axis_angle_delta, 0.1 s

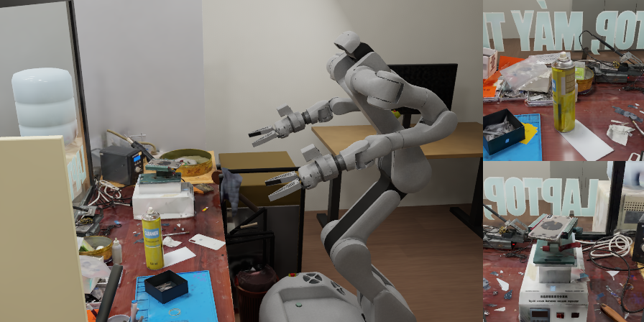R 336 -263 319, 93 -1 -37, 0 -100 2, 119. L 343 243 295, 92 -5 -38, -7 -100 -2, 119. Camera 603 1721 949, -10 -93 -34, -99 11 0

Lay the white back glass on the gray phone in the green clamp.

right gripper: 11.9
left position: 2.0 -3.8 -4.7; rotation: -0.27 0.13 -0.95 6.3; gripper: 11.9
